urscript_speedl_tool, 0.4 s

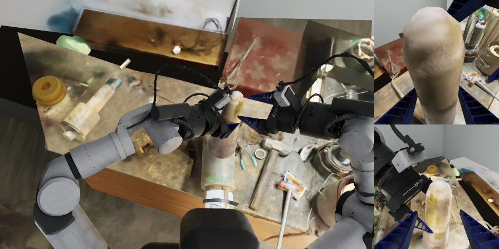R 173 679 417, -83 34 44, 46 -1 89, 73. L 144 752 430, 77 48 42, 48 -1 -88, 65. Camera 1139, 1 88 47, 100 -1 0

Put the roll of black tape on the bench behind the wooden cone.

speedl(in_tool([-0.190, 0.061, -0.096, -0.12, -0.23, 0.08]), a=5) # right
rq_move(101) # right
speedl(in_tool([-0.055, -0.047, -0.119, 0.02, 0.00, -0.01]), a=5) # left
rq_move(196) # left
